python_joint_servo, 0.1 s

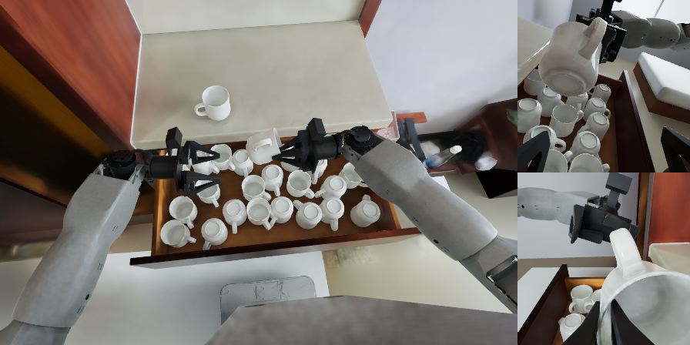R joints -10 -36 33 95 -35 3 63, 457 -23 331, -5 100 -3, 100 5 -5, 9. L joints -1 38 -16 -98 34 18 73, 441 130 325, -4 -99 -14, -93 -2 36, 88. Torso joints -44. Base. Head -6 66. Camera 166 53 897, 40 -4 -92, -10 -99 0
right.servo_j([-0.169, -0.633, 0.582, 1.664, -0.616, 0.049, 1.098])
right.gripper.move(0.009)
left.servo_j([-0.016, 0.667, -0.280, -1.712, 0.598, 0.315, 1.279])
left.gripper.move(0.088)
torso.move(-0.044)
base.move(0.000, 0.000, 0.000)
head.move(-0.099, 1.153)

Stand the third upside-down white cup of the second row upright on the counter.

right.servo_j([-0.240, -0.646, 0.605, 1.660, -0.548, -0.036, 1.115])
right.gripper.move(0.000)
left.servo_j([0.020, 0.688, -0.336, -1.723, 0.516, 0.332, 1.279])
left.gripper.move(0.090)
base.move(0.000, 0.000, 0.001)
head.move(-0.099, 1.156)
